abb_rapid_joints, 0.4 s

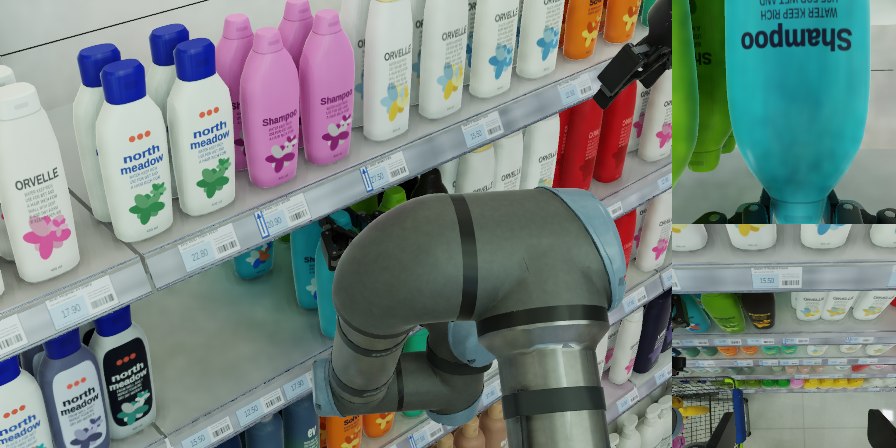R joints -72 -54 -112 -77 82 16, 377 -363 410, 47 0 -88, 0 -100 0, 87. L joints -123 -140 -100 60 118 180, 633 -110 196, 100 -8 0, 8 100 0, 36. Camera -234 593 941, 64 -52 -56, -63 -78 0
T_ROB_R: MoveAbsJ [-71.7,-54.1,-112.1,-76.8,81.7,15.9], vmax, fine, tool0;
T_ROB_R: g_MoveTo 87.3;
T_ROB_L: MoveAbsJ [-122.7,-140.1,-100.0,60.1,118.5,179.7], vmax, fine, tool0;
T_ROB_L: g_MoveTo 35.5;

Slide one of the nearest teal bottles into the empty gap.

T_ROB_L: MoveAbsJ [-122.8,-138.9,-100.2,59.4,118.5,179.8], vmax, fine, tool0;
T_ROB_L: g_MoveTo 0.0;
